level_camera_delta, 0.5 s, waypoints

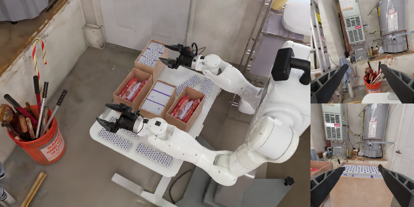R 45 1032 1050, -91 3 41, 41 -3 91, 84. L -223 1010 660, -92 1 39, 38 17 91, 84. Camera 1211, 0 82 57, 100 0 0

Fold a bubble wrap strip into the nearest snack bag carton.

R553496478503479481483
